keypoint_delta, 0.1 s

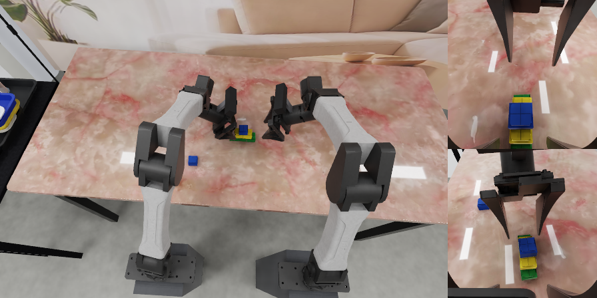R 153 692 438, -80 58 14, 17 -1 99, 63. L 40 733 458, 81 58 -2, -3 1 -100, 61. Camera 787, 1 89 46, 100 -1 0

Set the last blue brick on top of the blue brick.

R537482482496503517511495523 L468463478503505512499492521
